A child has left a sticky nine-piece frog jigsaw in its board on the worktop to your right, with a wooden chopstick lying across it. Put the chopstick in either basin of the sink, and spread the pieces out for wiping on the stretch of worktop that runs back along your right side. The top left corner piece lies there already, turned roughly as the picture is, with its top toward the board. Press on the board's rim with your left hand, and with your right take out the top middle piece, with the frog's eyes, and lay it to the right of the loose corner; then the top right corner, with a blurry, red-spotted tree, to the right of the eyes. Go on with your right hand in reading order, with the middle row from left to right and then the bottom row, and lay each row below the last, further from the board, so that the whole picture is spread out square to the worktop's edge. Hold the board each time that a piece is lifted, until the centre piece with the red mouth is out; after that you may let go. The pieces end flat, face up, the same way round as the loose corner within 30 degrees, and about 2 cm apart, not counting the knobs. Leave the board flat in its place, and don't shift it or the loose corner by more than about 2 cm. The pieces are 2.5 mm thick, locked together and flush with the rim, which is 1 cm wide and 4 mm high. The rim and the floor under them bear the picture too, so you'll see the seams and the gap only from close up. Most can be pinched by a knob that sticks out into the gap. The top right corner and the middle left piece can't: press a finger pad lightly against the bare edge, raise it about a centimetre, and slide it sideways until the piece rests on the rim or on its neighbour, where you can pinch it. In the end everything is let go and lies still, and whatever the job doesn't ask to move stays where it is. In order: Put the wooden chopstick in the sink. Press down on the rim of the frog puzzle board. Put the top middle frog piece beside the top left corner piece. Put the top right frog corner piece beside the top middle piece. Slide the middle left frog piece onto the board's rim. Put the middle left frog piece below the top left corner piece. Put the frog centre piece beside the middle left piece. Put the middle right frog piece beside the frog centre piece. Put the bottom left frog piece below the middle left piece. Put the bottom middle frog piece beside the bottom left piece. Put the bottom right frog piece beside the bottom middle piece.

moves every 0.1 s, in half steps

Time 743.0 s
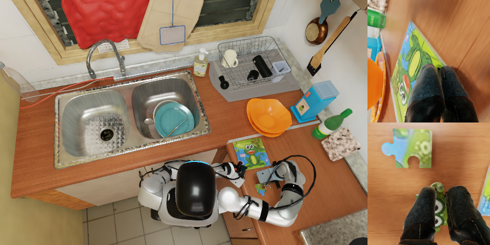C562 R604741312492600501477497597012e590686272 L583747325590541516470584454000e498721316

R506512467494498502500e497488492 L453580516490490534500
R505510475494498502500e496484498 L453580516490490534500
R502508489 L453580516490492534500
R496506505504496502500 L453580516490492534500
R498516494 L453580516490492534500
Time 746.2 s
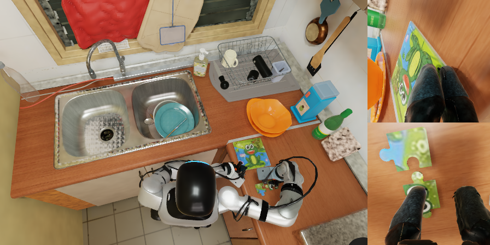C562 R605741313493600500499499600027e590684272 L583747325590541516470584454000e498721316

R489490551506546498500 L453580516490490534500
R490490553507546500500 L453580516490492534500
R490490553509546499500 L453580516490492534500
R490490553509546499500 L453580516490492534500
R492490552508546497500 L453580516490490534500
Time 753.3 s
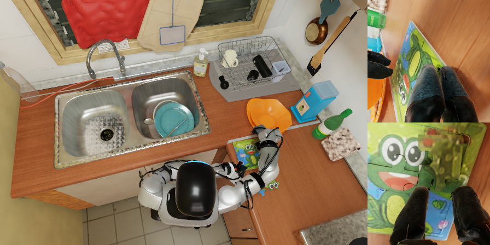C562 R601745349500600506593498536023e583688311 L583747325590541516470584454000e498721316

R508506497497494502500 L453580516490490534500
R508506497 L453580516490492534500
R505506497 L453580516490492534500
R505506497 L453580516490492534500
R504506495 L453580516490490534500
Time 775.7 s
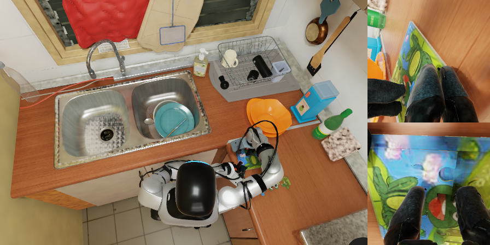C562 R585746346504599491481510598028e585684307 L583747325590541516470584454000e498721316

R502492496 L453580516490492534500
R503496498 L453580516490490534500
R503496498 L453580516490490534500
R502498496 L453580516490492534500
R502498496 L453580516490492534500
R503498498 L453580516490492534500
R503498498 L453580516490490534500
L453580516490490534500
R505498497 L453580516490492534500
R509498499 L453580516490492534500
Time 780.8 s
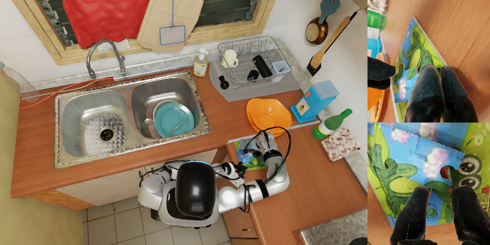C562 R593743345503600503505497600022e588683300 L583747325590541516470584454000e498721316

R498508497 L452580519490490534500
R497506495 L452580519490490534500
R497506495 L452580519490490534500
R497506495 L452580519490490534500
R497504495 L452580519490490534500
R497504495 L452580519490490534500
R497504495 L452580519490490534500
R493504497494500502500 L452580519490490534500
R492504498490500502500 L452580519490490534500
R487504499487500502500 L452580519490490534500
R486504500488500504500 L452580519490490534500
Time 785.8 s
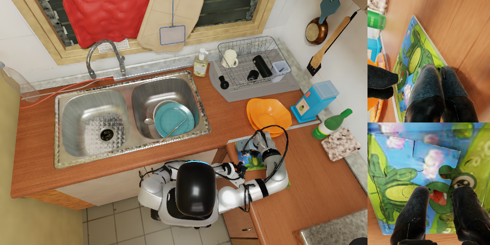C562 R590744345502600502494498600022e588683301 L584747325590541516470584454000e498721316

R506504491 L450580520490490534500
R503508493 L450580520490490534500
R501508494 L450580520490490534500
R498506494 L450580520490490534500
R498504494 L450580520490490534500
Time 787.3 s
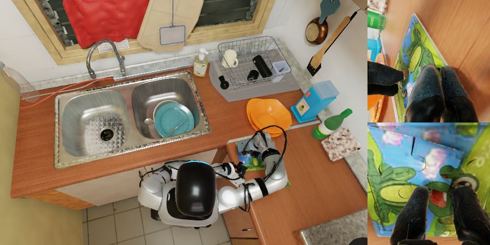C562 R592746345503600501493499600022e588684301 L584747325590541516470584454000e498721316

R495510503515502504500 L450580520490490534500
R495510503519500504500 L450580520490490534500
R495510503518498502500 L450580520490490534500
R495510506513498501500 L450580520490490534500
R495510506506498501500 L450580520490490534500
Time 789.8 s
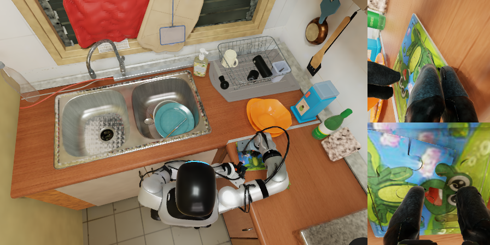C562 R591745346502600506494494600029e588683300 L584747325590541516470584454000e498721316

L450580520490490534500
L450580520490490534500
L450580520490490534500
R504502492497514499494 L450580520490490534500
R510502486496526501494 L450580520490490534500
R509502484494524502494 L450580520490490534500
R512504482493524500500 L450580520490490534500
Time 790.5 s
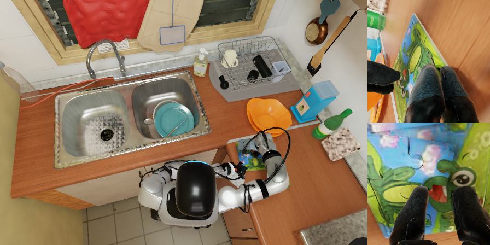C562 R592745345502600504505496600022e588683300 L584747325590541516470584454000e498721316

R512504482493524500500 L450580520490490534500
R512506482493524500500 L450580520490490534500
R508508487496516501500 L450580520490490534500
R506510491497508499500 L450580520490490534500
R504514492 L450580520490490534500
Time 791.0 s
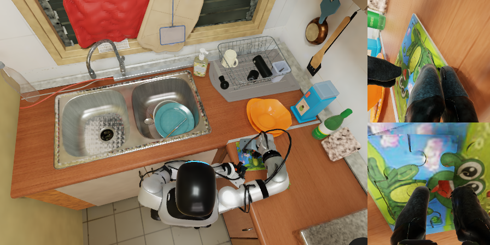C562 R593745344502600502517498599022e588683300 L584747325590541516470584454000e498721316

R503518493 L450580520490490534500
R503516493 L450580520490490534500
R503510493 L450580520490490534500
R504506492 L450580520490490534500
R503506493 L450580520490490534500
R503506493 L450580520490490534500
R503506493 L450580520490490534500
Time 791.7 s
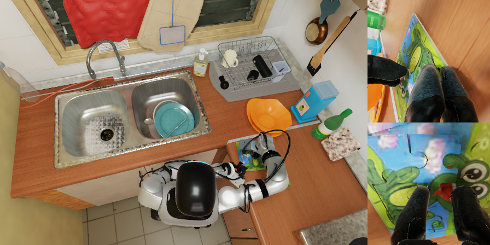C562 R593747343502600502517498598022e588684300 L584747325590541516470584454000e498721316

R501504494 L450580520490490534500
R502502496 L450580520490490534500
L450580520490490534500
L450580520490490534500
L450580520490490534500
R502500499500500500495 L450580520490490534500
R502500499500500500495 L450580520490490534500
R502500499500500500489 L450580520490490534500
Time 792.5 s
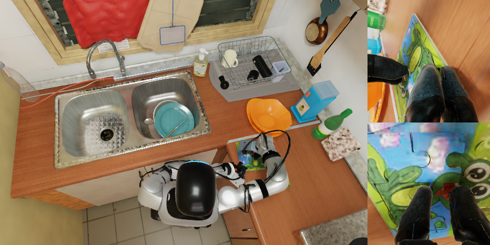C562 R594747343502600501518499598016e588684300 L584747325590541516470584454000e498721316

R502500499500500500490 L450580520490490534500
R500500500500500500493 L450580520490490534500
R500500500500500500493 L450580520490490534500
R500500500500500500495 L450580520490490534500
R500500500500500500495 L450580520490490534500
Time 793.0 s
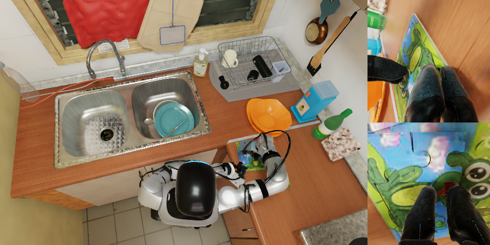C562 R594747343502600501518499598012e588684300 L584747325590541516470584454000e498721316

R497500502500490500504 L450580520490490534500
R494498502500482500500 L450580520490490534500
R491498504500476500500 L450580520490490534500
R491498504499474498500 L450580520490490534500
R489500505499474498500 L450580520490490534500
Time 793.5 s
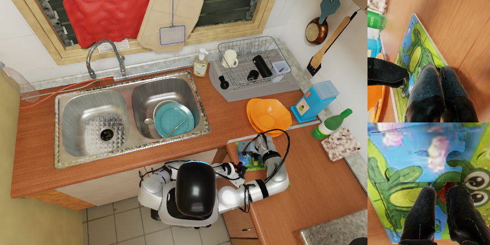C562 R592747343501600501505499600012e588684300 L584747325590541516470584454000e498721316

R489500505502472499500 L450580520490490534500
R491498504502480499500 L450580520490490534500
R494498502500490500500 L450580520490490534500
R497492502 L450580520490490534500
R497486502 L450580520490490534500
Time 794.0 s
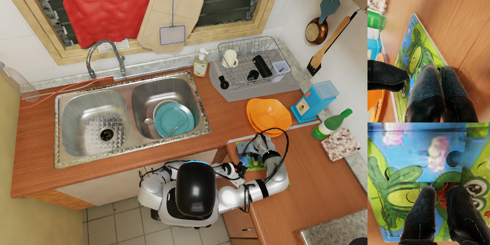C562 R591747343502600500496500600012e588684300 L584747325590541516470584454000e498721316

R498472504 L450580520490490534500
R501460504 L450580520490490534500
R499468506 L450580520490490534500
R497482507 L450580520490490534500
R499494506 L450580520490490534500
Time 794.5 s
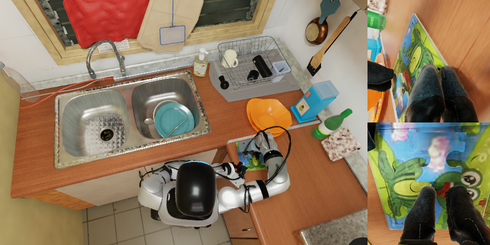C562 R592743343502600500496500600012e588683299 L584747325590541516470584454000e498721316

R497494507 L450580520490490534500
R497494507 L450580520490490534500
R497494507 L450580520490490534500
R498496504 L450580520490490534500
R498498504 L450580520490490534500
L450580520490490534500
L450580520490490534500
L450580520490490534500
R512496472498496504500 L450580520490490534500
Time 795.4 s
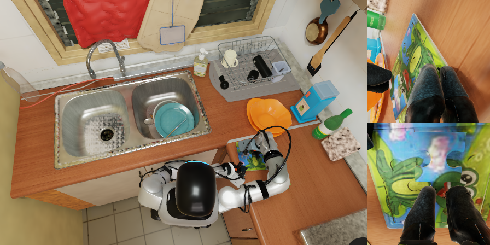C562 R592742343501600501495499600012e589682298 L584747325590541516470584454000e498721316

R526494446495494506500 L450580520490490534500
R534492426493492507500 L450580520490490534500
R521498446493492505500 L450580520490490534500
R521500446492492506500 L450580520490490534500
R524500437490490507500 L450580520490490534500
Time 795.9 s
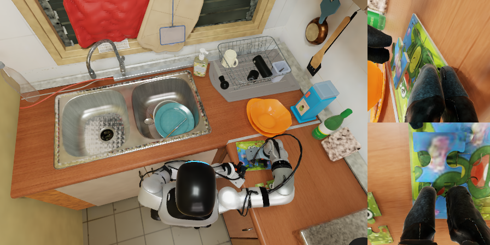C562 R597740332497600498491502600012e591683289 L584747325590541516470584454000e498721316

R536496422490492507500 L450580520490490534500
R524500444492494506500 L450580520490490534500
R519502443492494506500 L450580520490490534500
R519504433490492507500 L450580520490490534500
R526506414490492510500 L450580520490490534500
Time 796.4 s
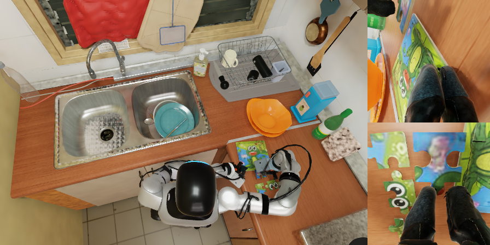C562 R603739318492600494486505599012e591684279 L584747325590541516470584454000e498721316

R517506440490494507500 L450580520490490534500
R513510438490494507500 L450580520490490534500
R510512430490494507500 L450580520490490534500
R512514416489494508500 L450580520490490534500
R509510435490494507500 L450580520490490534500
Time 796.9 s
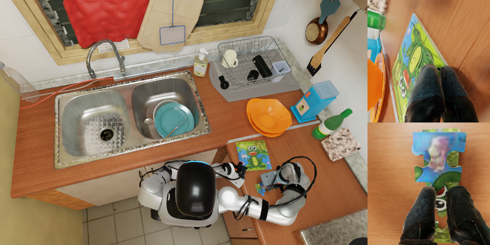C562 R606740306489599490482508598012e590685273 L584747325590541516470584454000e498721316

R507512444490494507500e496488491 L450580520490490534500
R505514448492496506500e497486495 L450580520490490534500
R505510458497496507500 L450580520490490534500
R501504477503496505500 L450580520490490534500
R503506469496500505500 L450580520490490534500
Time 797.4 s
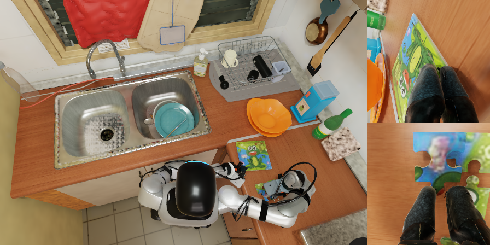C562 R608742297486598485476511596012e590683272 L584747325590541516470584454000e498721316

R502508467493502505500 L450580520490490534500
R502512474493502505500 L450580520490490534500
R501516480495502503500 L450580520490490534500
R500520478494502502500 L450580520490490534500
R500520476494502502500 L450580520490490534500
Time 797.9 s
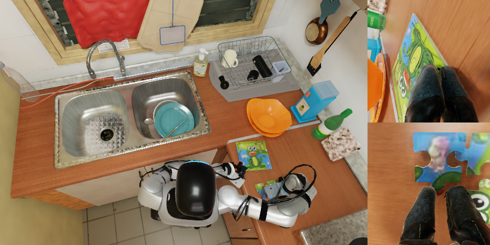C562 R608744294485598485475511596012e590684272 L584747325590541516470584454000e498721316

R500518478494500502500 L450580520490490534500
R499512481494500502500 L450580520490490534500
R499508484494502502500 L450580520490490534500
R498504487494504502500 L450580520490490534500
R498504487494504502500 L450580520490490534500
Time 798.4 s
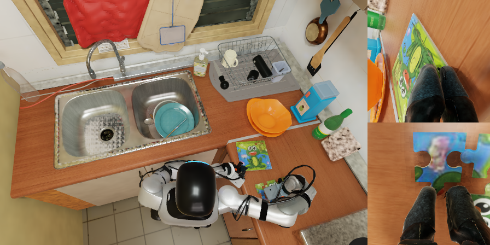C562 R608745293485597484474512596012e590684272 L584747325590541516470584454000e498721316

R501504487494504502500 L450580520490490534500
R499504488 L450580520490490534500
R497502492 L450580520490490534500
R497502495 L450580520490490534500
R498502497 L450580520490490534500
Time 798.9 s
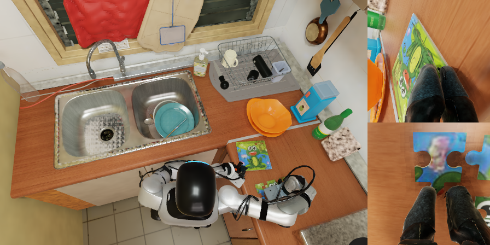C562 R608746292484597482475514596012e590684273 L584747325590541516470584454000e498721316

L450580520490490534500
L450580520490490534500
L450580520490490534500
R502506499 L450580520490490534500
R502512499 L450580520490490534500
R502510499499498498514 L450580520490490534500
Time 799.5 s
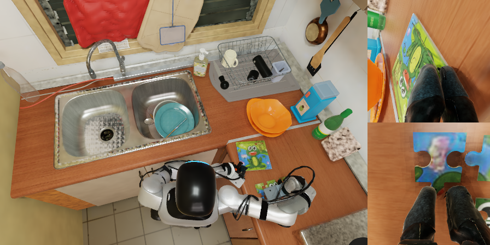C562 R608747292483597483476513596013e590684273 L584747325590541516470584454000e498721316

R502506496499498498510 L450580520490490534500
R501502497499498498506 L450580520490490534500
L450580520490490534500
L450580520490490534500
L450580520490490534500
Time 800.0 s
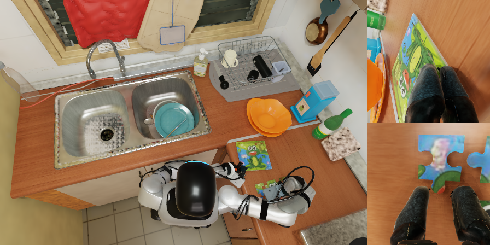C562 R608748292483597482476514596022e590684273 L584747325590541516470584454000e498721316

R503480501 L450580520490490534500
R503460501 L450580520490490534500
R494462526503516501500 L450580520490490534500
R485476549503532501500 L450580520490490534500
R482488561502544499500 L450580520490490534500
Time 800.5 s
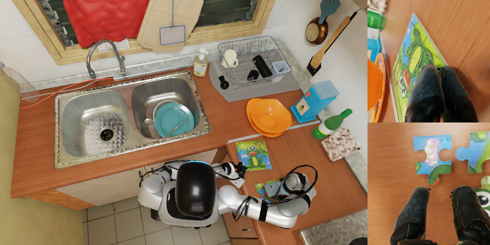C562 R607742295483597483487515598022e589683271 L584747325590541516470584454000e498721316

R482490566502548499500 L450580520490490534500
R482492566502548499500 L450580520490490534500
R482490566502548499500 L450580520490490534500
R482490566502548499500 L450580520490490534500
R482490566503548501500 L450580520490490534500
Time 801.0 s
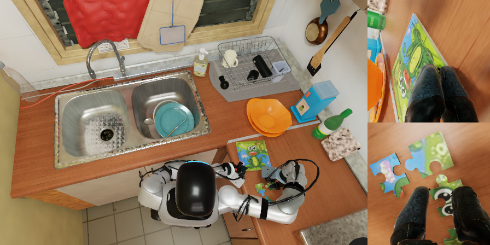C562 R605741307480597489522516596022e590683275 L584747325590541516470584454000e498721316

R482490566503548501500 L450580520490490534500
R482488566503550498500 L450580520490490534500
R482490566503550498500 L450580520490490534500
R482490566503548498500 L450580520490490534500
R482494566504548495500 L450580520490490534500
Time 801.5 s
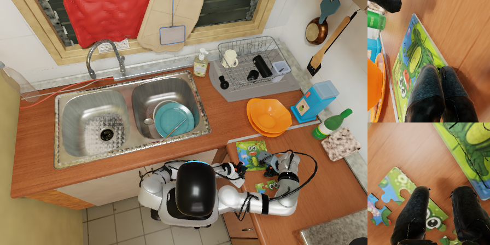C562 R602740319480598496555515582022e591683281 L584747325590541516470584454000e498721316

R482494566503548493500 L450580520490490534500
R483498563502548492500 L450580520490490534500
R483498563502548489500 L450580520490490534500
R485498562502548489500 L450580520490490534500
R486496561502548489500e493518553 L450580520490490534500
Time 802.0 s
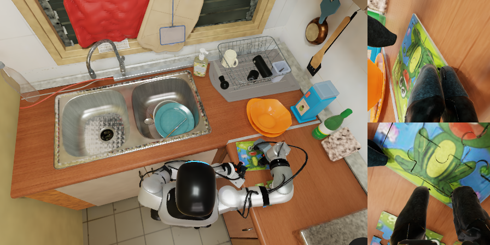C562 R598742331487599500581510558022e590684292 L584747325590541516470584454000e498721316

R486496561503548491500e491522557 L450580520490490534500
R486492568508548490500 L450580520490490534500
R489484576510548486500 L450580520490490534500
R489490561505546489500 L450580520490490534500
R492490542504534492500 L450580520490490534500
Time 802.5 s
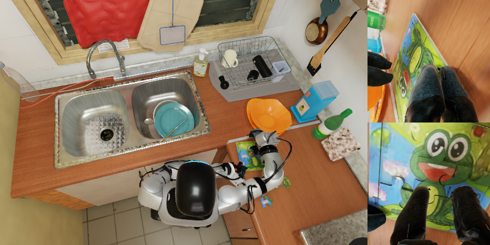C562 R594743343496600503596503529022e586689306 L584747325590541516470584454000e498721316

R497492534505528494500 L450580520490490534500
R496496532504524495500 L450580520490490534500
R491500533505520497500 L450580520490490534500
R496498522503516498500 L450580520490490534500
R497500517503510498500 L450580520490490534500
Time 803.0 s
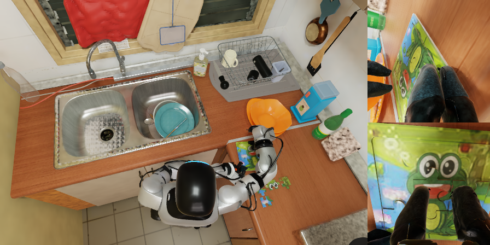C562 R594744348501600503599499513022e583691312 L584747325590541516470584454000e498721316

R497504514503506498500 L450580520490490534500
R496506512 L450580520490490534500
R496506512 L450580520490490534500
R496506515504502499500e493494507 L450580520490490534500
R495502513e493492507 L450580520490490534500
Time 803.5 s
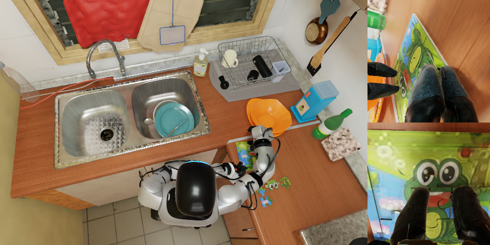C562 R594747349502600503600498509022e582693313 L584747325590541516470584454000e498721316

R495498511 L450580520490490534500
R496494508 L450580520490490534500
R497492509 L450580520490490534500
R497490509 L450580520490490534500
R497490509 L450580520490490534500
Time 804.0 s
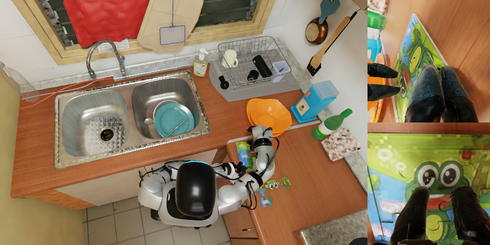C562 R593747349502600504600498509022e581692313 L584747325590541516470584454000e498721316

R497494507 L450580520490490534500
R498496504 L450580520490490534500
R499498503 L450580520490490534500
L450580520490490534500
L450580520490490534500
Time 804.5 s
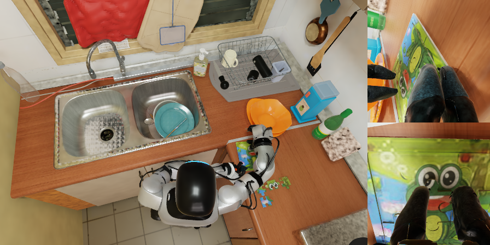C562 R593746350502600505600497509022e581692313 L584747325590541516470584454000e498721316

L450580520490490534500
L450580520490490534500
R496502501500494500500 L450580520490490534500
R491504501500488500500 L450580520490490534500
R491508501500488500500 L450580520490490534500
R498512497498494501500 L450580520490490534500
R502510496 L450580520490490534500
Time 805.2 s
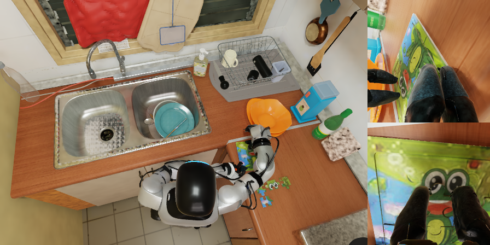C562 R592747350501600505599498516022e581692313 L584747325590541516470584454000e498721316

R503506498 L450580520490490534500
R503504498 L450580520490490534500
L450580520490490534500
L450580520490490534500
R503502498 L450580520490490534500
L450580520490490534500
L450580520490490534500
L450580520490490534500
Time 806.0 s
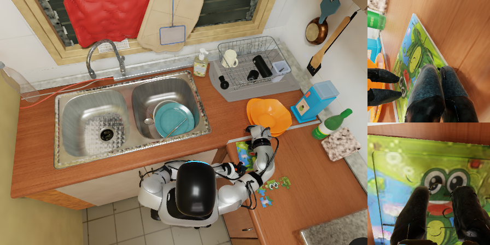C562 R592748350501600504599498516022e581692313 L584747325590541516470584454000e498721316

L450580520490490534500
L450580520490490534500
L450580520490490534500
R500502500500500500495 L450580520490490534500
R500502500500500500495 L450580520490490534500
R498500501500500500489 L450580520490490534500
R497500499501500502490 L450580520490490534500
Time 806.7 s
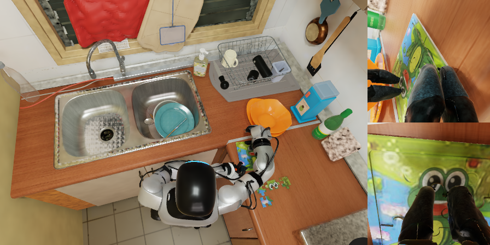C562 R592748350502600504599498515013e581693313 L584747325590541516470584454000e498721316

R497500499501500502492 L450580520490490534500
R497500499501500502493 L450580520490490534500
R497500499500500500495 L450580520490490534500
R497500499500500500495 L450580520490490534500
R499494498500500500504 L450580520490490534500
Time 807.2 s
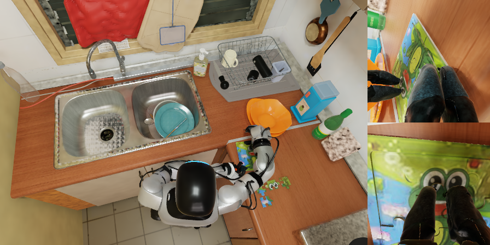C562 R592748350502600505599497515012e582693313 L584747325590541516470584454000e498721316

R500488500 L450580520490490534500
R502474499 L450580520490490534500
R503460501 L450580520490490534500
R507470500 L450580520490490534500
R509486499 L450580520490490534500
